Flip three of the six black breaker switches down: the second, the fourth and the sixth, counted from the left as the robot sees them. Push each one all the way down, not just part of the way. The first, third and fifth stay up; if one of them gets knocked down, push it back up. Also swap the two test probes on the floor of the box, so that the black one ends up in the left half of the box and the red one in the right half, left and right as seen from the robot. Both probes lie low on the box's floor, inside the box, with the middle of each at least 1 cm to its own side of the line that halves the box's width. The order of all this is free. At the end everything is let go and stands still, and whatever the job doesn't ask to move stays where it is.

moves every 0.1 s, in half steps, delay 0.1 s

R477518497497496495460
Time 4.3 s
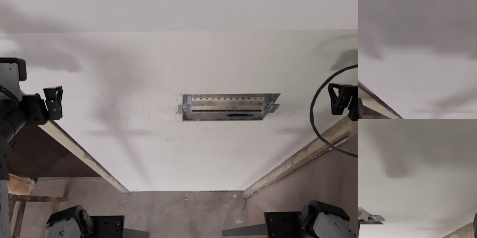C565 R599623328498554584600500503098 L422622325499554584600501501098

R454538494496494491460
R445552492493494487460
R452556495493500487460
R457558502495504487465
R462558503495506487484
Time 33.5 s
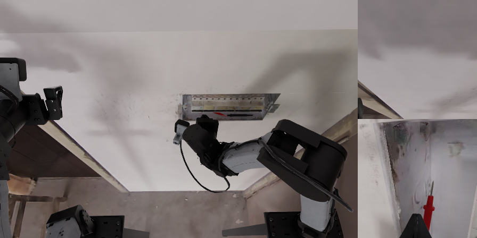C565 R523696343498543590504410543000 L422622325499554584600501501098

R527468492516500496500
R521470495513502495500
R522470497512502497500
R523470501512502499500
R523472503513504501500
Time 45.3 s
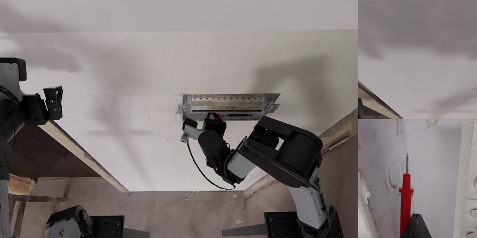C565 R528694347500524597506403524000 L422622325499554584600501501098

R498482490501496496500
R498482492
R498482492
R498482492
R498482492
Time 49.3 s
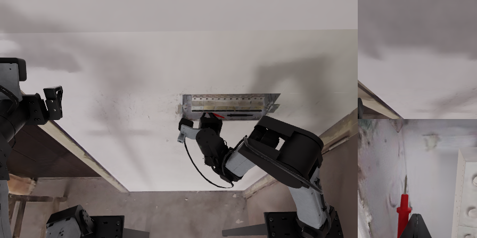C565 R524694348495525597504403525000 L422622325499554584600501501098

R499520478
R500520484
R502520483
R502518481
R503518485
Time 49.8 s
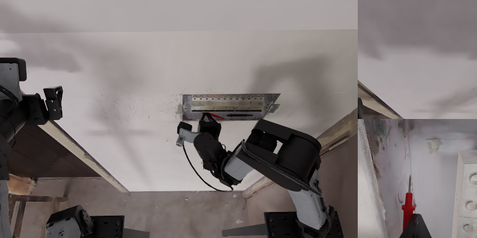C565 R523694345495525597504403525000 L422622325499554584600501501098

R504516491
R501510496
R501510496
R501510496
R499510496
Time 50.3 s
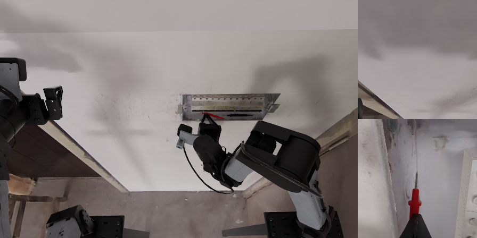C565 R523695344496526597503403526000 L422622325499554584600501501098

R500510498
R500508498
R500508498
R500508498
R500508498
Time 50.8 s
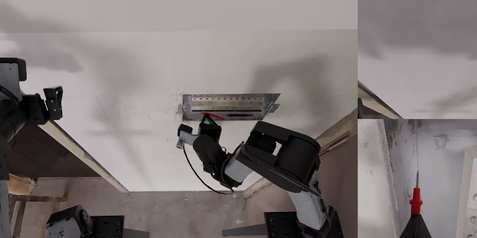C565 R523695344496526597504404526000 L422622325499554584600501501098

R500508498
R500508498
R500506498
R500506498
R500506500
R500506500
R500506500
R498506500
R500506500
R500506500
R498506500
R500506500
R496490499500504498500
R491476498499508496500
R493470506504506499500
R493466512510502506500
R492470528512500506500
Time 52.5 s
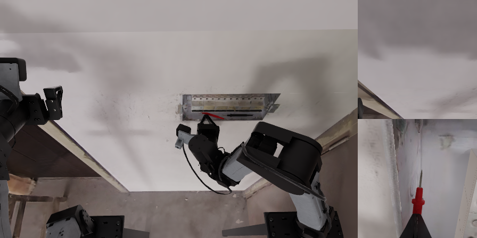C565 R523695343500527596501404527000 L422622325499554584600501501098

R493476543513500503500
R492482547511500502500
R497480550509502502500
R498484537503500503500
R498488525499500504500
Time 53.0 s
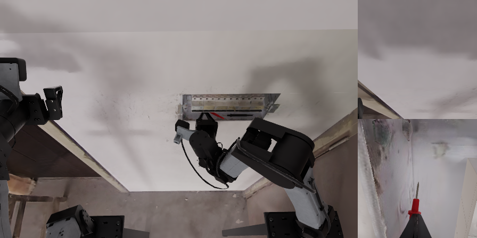C565 R522695349500523597501403523000 L422622325499554584600501501098

R496494519497500505500
R497498515496500507500
R497498515496500509500
R499500513496498509500
R497500507498498509500
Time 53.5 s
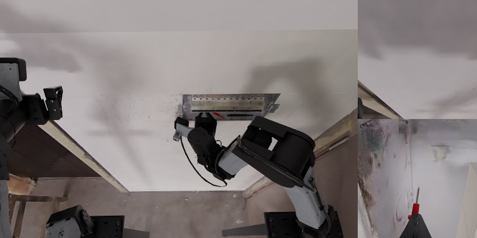C565 R522695350501525597501403525000 L422622325499554584600501501098

R494500501498498509500
R493502496497498507500
R492500492497498507500
R493502489497498507500
R492502485497498505500
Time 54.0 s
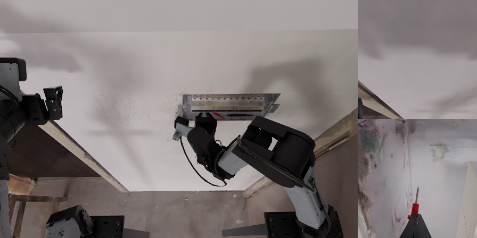C565 R522695350502525597503403524000 L422622325499554584600501501098

R491502479
R490502476497496505500
R492502481497496505500
R494502485497496505500
R495500489497496503500
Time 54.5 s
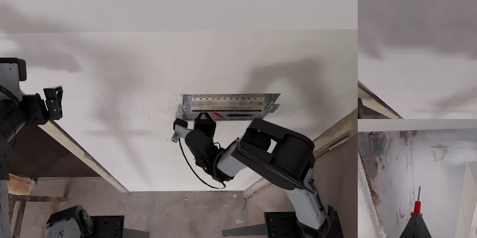C565 R521695348503524597504403524000 L422622325499554584600501501098

R495500489497494503500
R496500491499494502500
R496500491499494502500
R498502490496494501500
R498502490496494501500
R499492494497494503500
R499480496499494502500
R506474492499494502500
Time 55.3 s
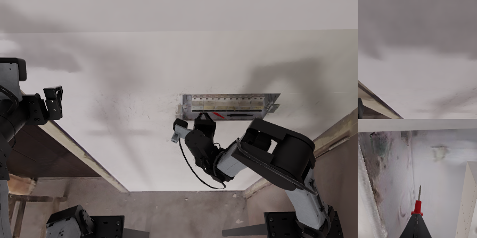C565 R521695347502526597502403526000 L422622325499554584600501501098

R514470491
R521470493501496506500
R522470499504496509500
R521470501506496509500
R514470505506496507500
